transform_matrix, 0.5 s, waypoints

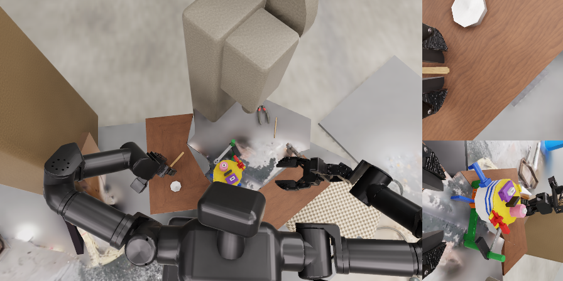R 280 -200 182, 7 82 -57, 100 -8 0, 55. L 317 257 15, 20 -14 -97, 60 80 1, 19. Camera 20 58 1302, 32 1 -95, 6 -100 1
right matrix: 0.041 0.997 0.067 0.280 0.571 -0.078 0.817 -0.200 0.820 0.005 -0.573 0.182; gripper: 0.055
left matrix: -0.776 0.598 0.200 0.317 0.581 0.802 -0.139 0.257 -0.244 0.008 -0.970 0.015; gripper: 0.019

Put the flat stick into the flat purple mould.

right matrix: 0.043 0.997 0.065 0.280 0.572 -0.078 0.817 -0.200 0.819 0.002 -0.573 0.182
left matrix: -0.777 0.596 0.200 0.317 0.580 0.803 -0.137 0.257 -0.243 0.009 -0.970 0.017; gripper: 0.000
